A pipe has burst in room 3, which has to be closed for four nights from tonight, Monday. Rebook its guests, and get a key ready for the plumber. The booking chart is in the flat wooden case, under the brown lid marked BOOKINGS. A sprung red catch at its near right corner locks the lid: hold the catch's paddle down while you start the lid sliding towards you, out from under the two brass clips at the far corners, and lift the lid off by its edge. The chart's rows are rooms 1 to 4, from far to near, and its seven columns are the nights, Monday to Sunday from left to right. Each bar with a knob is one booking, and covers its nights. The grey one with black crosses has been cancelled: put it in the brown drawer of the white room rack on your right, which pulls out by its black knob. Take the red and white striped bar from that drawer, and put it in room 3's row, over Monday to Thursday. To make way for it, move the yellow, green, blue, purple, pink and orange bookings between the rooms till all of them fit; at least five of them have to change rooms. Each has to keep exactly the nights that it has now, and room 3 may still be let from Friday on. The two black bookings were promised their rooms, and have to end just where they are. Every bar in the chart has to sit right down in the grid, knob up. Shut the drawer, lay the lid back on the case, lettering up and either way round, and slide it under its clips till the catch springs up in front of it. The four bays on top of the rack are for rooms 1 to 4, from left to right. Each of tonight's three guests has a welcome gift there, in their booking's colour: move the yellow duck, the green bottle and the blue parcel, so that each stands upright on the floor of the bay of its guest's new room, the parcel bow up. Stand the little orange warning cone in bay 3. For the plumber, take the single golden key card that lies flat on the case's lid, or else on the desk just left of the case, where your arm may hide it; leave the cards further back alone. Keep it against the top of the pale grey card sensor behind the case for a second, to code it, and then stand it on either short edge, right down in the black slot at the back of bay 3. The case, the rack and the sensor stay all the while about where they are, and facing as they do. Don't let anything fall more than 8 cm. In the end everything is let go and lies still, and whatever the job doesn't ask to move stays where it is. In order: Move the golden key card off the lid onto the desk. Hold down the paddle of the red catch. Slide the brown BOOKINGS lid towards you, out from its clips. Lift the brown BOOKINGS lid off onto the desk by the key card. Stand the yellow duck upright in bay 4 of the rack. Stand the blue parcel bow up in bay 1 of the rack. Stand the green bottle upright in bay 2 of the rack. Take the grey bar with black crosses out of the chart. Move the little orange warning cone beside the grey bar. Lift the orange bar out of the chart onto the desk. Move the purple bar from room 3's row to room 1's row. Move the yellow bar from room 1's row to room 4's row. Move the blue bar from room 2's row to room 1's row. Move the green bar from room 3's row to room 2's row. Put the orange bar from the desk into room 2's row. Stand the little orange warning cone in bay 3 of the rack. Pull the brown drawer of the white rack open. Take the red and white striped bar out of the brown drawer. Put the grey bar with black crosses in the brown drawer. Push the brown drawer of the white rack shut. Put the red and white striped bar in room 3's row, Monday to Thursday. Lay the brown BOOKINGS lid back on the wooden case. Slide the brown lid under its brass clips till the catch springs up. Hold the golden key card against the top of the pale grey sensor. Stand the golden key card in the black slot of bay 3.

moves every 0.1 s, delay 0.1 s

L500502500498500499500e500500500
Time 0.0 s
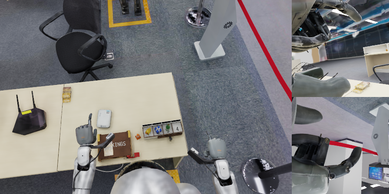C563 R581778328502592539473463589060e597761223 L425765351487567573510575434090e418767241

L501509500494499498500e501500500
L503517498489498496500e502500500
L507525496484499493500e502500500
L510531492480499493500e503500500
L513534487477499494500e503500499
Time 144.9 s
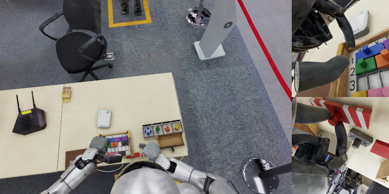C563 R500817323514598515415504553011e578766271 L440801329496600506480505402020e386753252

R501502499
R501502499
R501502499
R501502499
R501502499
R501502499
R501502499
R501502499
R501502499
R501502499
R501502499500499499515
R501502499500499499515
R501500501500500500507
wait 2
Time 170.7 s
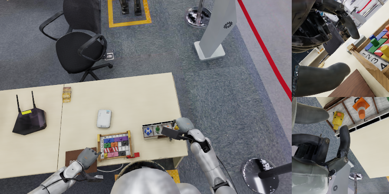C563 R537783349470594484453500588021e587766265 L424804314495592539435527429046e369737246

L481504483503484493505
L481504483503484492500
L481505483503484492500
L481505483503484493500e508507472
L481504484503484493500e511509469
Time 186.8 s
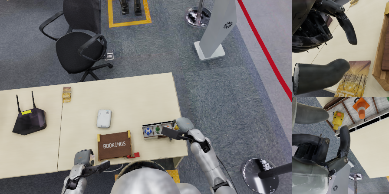C563 R537783349470594484453500588021e587766265 L417806314499600506514506401030e402760220

L490506500497500500500
L493512499
L493512499498500500500
L495509499
L496507500
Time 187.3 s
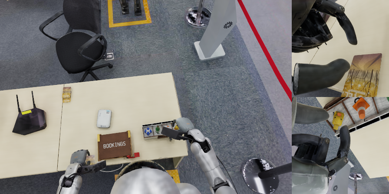C563 R537783349470594484453500588021e587766265 L412809314500600501514501401030e399759222

L497507499499500500500
L497506499
L498505499
L497506499499500500500
L498505499
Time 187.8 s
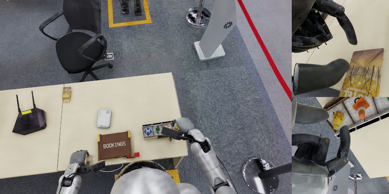C563 R537783349470594484453500588021e587766265 L410812314500600500515500401030e399759223

L499502500
hold
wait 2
L503509498
L505518496
L505515497
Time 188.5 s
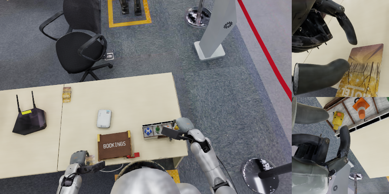C563 R537783349470594484453500588021e587766265 L410815313500600500515500401030e399759223

L502508499
L500505500
L501505500
L498504492
L495503484499502500500
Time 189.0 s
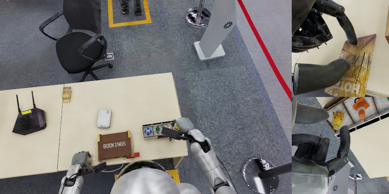C563 R537783349470594484453500588021e587766265 L411819313500600501514501401030e400760224

L493504482
L495504488
L498502493
L500499495
L500492496
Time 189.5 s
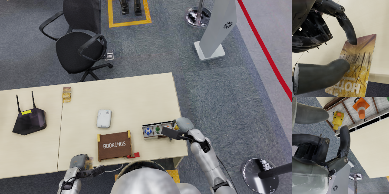C563 R537783349470594484453500588021e587766265 L409819309500600500513500401030e399758221

L499484498
L499488500
L499497499
hold
hold
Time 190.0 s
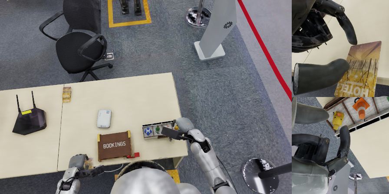C563 R537783349470594484453500588021e587766265 L409815309500600499513499401030e398757218

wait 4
L501498494507500501508
L503497489515500502508
L505500483517501502522
L505501482516501502521
L503502487508500501511
L503502489507500501500
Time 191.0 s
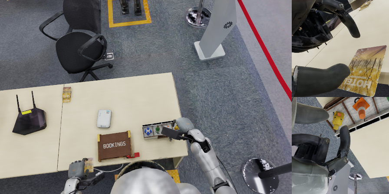C563 R537783349470594484453500588021e587766265 L410813303497597525512526404048e401755210

L503499491511501501500
L503502489510501501500
L502502494505500501500
L502502495504500500500
L502499494506500500500
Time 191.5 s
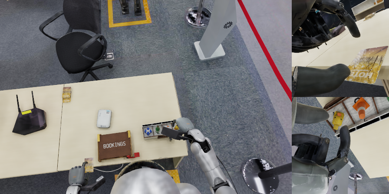C563 R537783349470594484453500588021e587766265 L411812300495591540510541409049e405755207

L502501492507500501500
L502501493507500501500e519504497
L502501494506500501500e520505497
L501501497503499500500
hold
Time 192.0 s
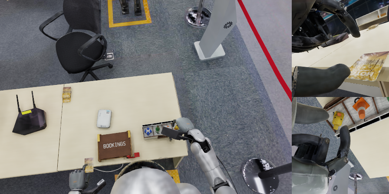C563 R537783349470594484453500588021e587766265 L411812297494586551510551415049e410756206

hold
hold
L500510500
L500518500
L501519503
L501517505e523512515
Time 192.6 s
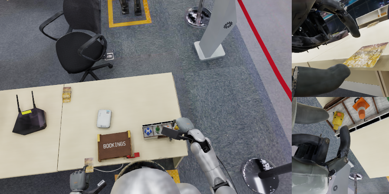C563 R537783349470594484453500588021e587766265 L411817296494586551510551415049e412758208

L499511509e521510515
L497505513
L497500514
L499499514
L499495507500500500493
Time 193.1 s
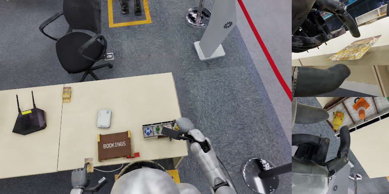C563 R537783349470594484453500588021e587766265 L411821301494586551510551415049e417762214

L500491501500500500493e508499495
L500489498502500501487e510499493
L500488499504499500489
L500488500505500501486
L500488501505500501490
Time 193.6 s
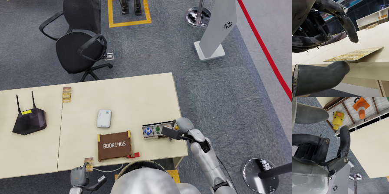C563 R537783349470594484453500588021e587766265 L411816302494584554510554417033e420762213

L500489503505500500486
L499490504505500500490
L500494503503500501482
L500497502501500500486e505501501
hold
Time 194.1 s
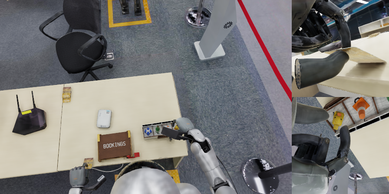C563 R537783349470594484453500588021e587766265 L411812303493580560509560421004e420761212

hold
hold
L500479500
L500456500
L500468498
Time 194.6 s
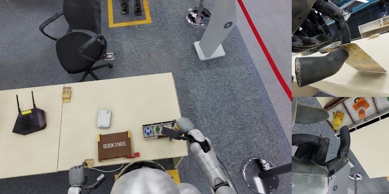C563 R537783349470594484453500588021e587766265 L411806304494581559510559420001e421761210

L500489499
hold
hold
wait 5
L503485512
L506470524501500501500
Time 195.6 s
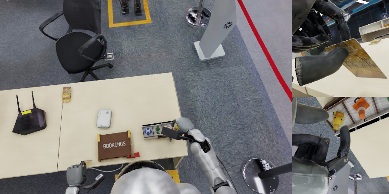C563 R537783349470594484453500588021e587766265 L411800304493581559509559420000e421759207

L509478533
L510493536
L510499537500501500500
L506499522e489505517
L506499522e487504517
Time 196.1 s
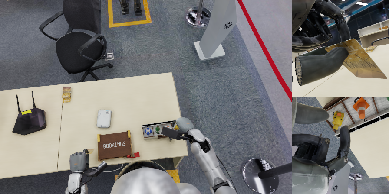C563 R537783349470594484453500588021e587766265 L415793320492580560508560421000e421763216

L508501530500501501500
L510499537
L506499522
L506499522500501500500e488502520
L508502530500501501500e485502528
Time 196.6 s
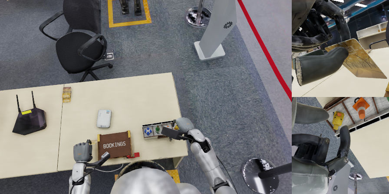C563 R537783349470594484453500588021e587766265 L418793332492580560508560421000e419765227

L509499537
L506499523
L506499523
L508501530500501501500e492498530
L510498537e490496538
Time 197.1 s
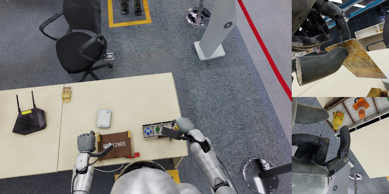C563 R537783349470594484453500588021e587766265 L421794346492579560506561421000e416766240

L505499522
L506498522
L507501530499501501500
L510497536e499491539
L506498523e495492526
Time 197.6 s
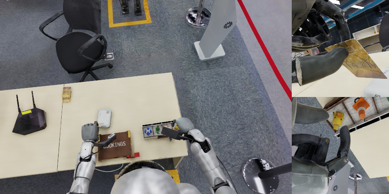C563 R537783349470594484453500588021e587766265 L425794361492579560505561421000e415764255

L504505516
L503513515
L505511515
L504508513501501501500
L504507511
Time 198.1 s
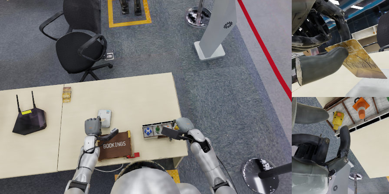C563 R537783349470594484453500588021e587766265 L427797369491579561504561421000e417761267

L503506509
L502503505
L501503502
L501505501e498496506
L501504501e497497506
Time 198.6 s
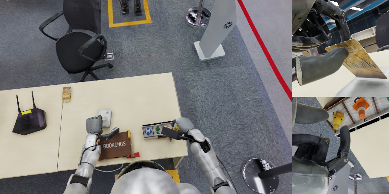C563 R537783349470594484453500588022e587766265 L428800372491578561504562421000e419758273

L500505501
L499507500
L500508499
L500508498
L500507497
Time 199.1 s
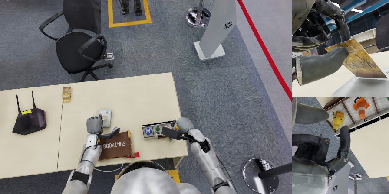C563 R537783349470594484453500588022e587766265 L428801373491577563503564423000e420756276

L500507497497500500500
L500507497497500500500
L500507496
L500507496
L499507496
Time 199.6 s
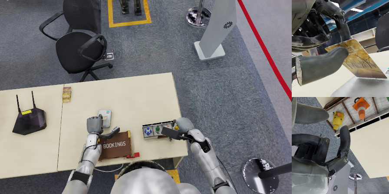C563 R537783349470594484453500588022e587766265 L428801373492577563503563423000e420756276

L499507497
L499507497
L499507497
L499507497
L499507497
L499507497
L499507497
L499507497
L499507497
L499507497
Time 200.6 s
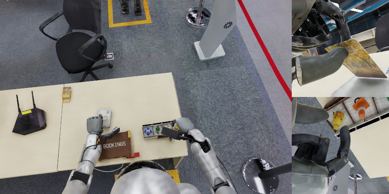C563 R537783349470594484453500588022e587766265 L428801373492577563503563423000e419756276

L499507497
L499507497
L499507497e490497502
L499507497e483495504
L500507496497502503500
L499507496e492498501
L499507496e493498501
L500506497
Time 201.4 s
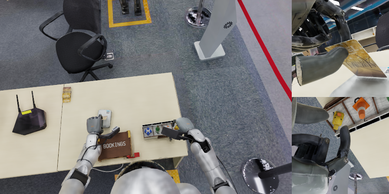C563 R537783349470594484453500588022e587766265 L428801373492578562504563422000e416755277

L499506497
L499506497
L499506497
L499506497
L499506497
L499506497
L499506497
L499506497
L499506497
L499499497
L499492497
L508484495498501494500
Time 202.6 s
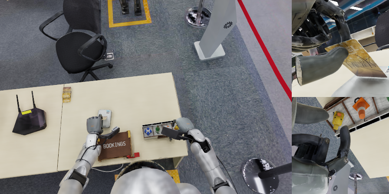C563 R537783349470594484453500588022e587766265 L428800372491579561503561421000e414756276

L518477495498503488500e492509480
L522478493498504485500e499509481
L522482492497503482500
R496496501497501507500 L525484492497504482500
R491492502494502515500e482504497 L526484492497504483500
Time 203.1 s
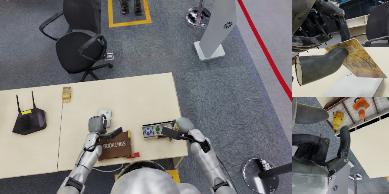C563 R537782349468593483453500588022e586767265 L437792368514582555513554417000e410759267

R488491501493502518505e478504497 L525484492496504482500
R484492499492502519505 L525483493497504482500
R486492501492502518508 L525483493497504483500
R486491501492502518507 L526484492496504483500
R487490502492503518508 L525483492497504482500
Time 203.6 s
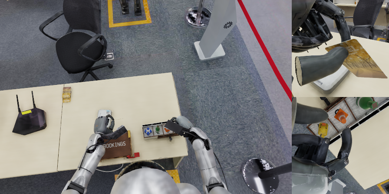C563 R532778350439575474457497590028e578768264 L450785364544577546522541411000e413761263

R487490502492503518506 L525483492497504482500
R486490502493502518508 L524484493496504483500
R486490502493502519506 L525484493497504482500
R487490502493502519500 L525483493497504482500
R486490501492502518500 L525484492496504483500
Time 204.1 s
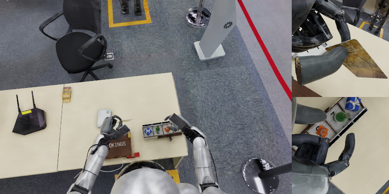C563 R526772351417546470464495593037e569768264 L463777360570561536526525407000e418763261

R486490501492502518500 L524483492496503483500
R486490502493502518500e493499501 L524484492496503482500
R487490502493502518500e497499501 L524484492497504482500
R491492503493503517500 L525484493497504482500
R489491503492503517500 L525484493496504482500
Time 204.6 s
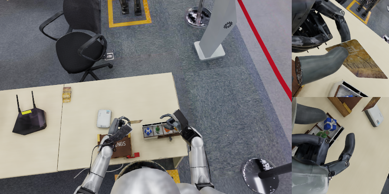C563 R520767352406512470469496595037e563767264 L476770355589538527525509404000e426764258

R487490502492502518500 L525484492496504483500
R487490502493502519500e498500500 L524484492497504483500
R487490502493502518500e502501500 L524483492497504482500e514499499
R487498500495502508500 L514491496498502490500e506499500
R479500497 L505498499
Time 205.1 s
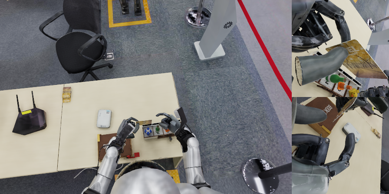C563 R514762353406479474474499596037e559767264 L488763351598510518519495402000e434765257

R478499496e502500500
R485499497e510502502 L500498501
R494503501 L500498501
R493503502 L500498501
R492502503
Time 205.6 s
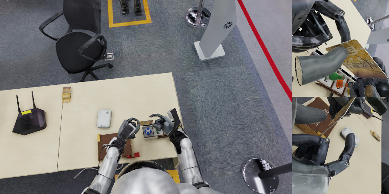C563 R506762352406477475474500597037e559767264 L489763351598510518519494402000e434764257

R492501502e511500508 Le489500505
R495500501e515501508 Le488500505
R503503504501500499480
R500502505501500499480
R497502504500500500491
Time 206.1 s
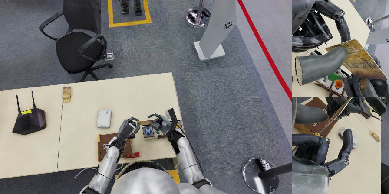C563 R503763353406477475474500597026e561766267 L489762351598510518518495402000e432764258

R498501503
R498501502500500500481e510499508 Le490499504
R499501503500500500481e512499509 Le490499505
R505503505
R505501504
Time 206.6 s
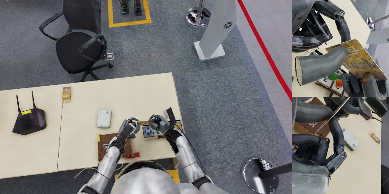C563 R501763354407477473472500596000e563766269 L489762351598510518518495402000e430764259

R504501504
R504501504
R504501503
R504501503
R504501503
R504501503
R504501503
R504501503
R504501503
R504501503
R504501503
R504501503
R504501503
R504501503 L499500500500499499525
R504501503 L499500500500499499525
R503501502 L499500500499500500515
hold
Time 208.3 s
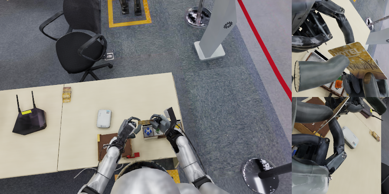C563 R502764355406477475474500597000e564766270 L489762351598509518519494402019e430764259

hold
hold
hold
L485499497
L471499495
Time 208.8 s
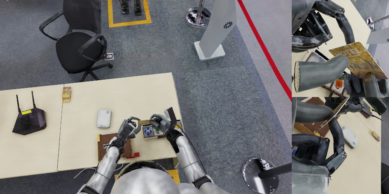C563 R502764355406477475474500597000e564766270 L488762351598509518518494402019e428764259

L478502497
R504503502501500495500 L479501496
R508506504502499489500e517499509 L471499494
R510506505503499487500e520498511 L463500494
R513505507504500487500 L464500493
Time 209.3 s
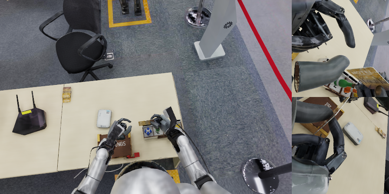C563 R504766355405486473473501596000e567766271 L474761349598509518518494402019e419765255

R511506506504500488500 L464500493
R510506506503499488500 L464500493
R512508507503499485500 L478500496
R514508507504499482500 L493500499
R516508508505499482500
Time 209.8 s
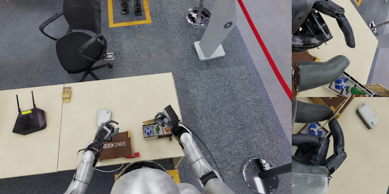C563 R509770358405512472472503596000e574764276 L459761346598510518519494402019e409764250

R516508508505499482500
R515509508504499481500
R515508508505499482500
R515508508505499482500
R515509508504499482500
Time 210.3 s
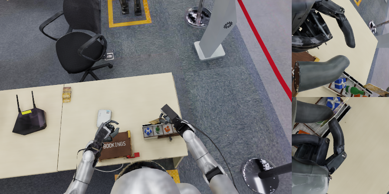C563 R517776362415545473472506596000e581762280 L459760346598510518519494402019e409764250

R514508508504499482500
R515509508504499481500
R515509508504499482500
R515509509504499482500
R514509508504499483500
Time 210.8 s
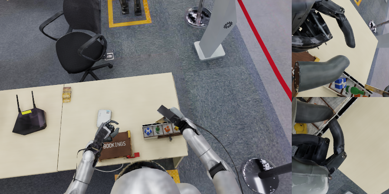C563 R524781365436573475472508596000e585758285 L459761346598510518519494402020e409764250

R512507507504499485500
R510506505503499488500
R507505504502500492500
R505505503501500494500
R504505502501500495500
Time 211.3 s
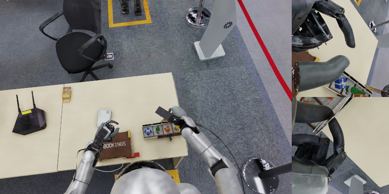C563 R529785368454586479473509596000e587756288 L459761346598510518519494402020e409764250

R504504502501500495500e493504497
R503504502500500496500e491505496
R497507498499499497500
R500506499500499497500
R500504499
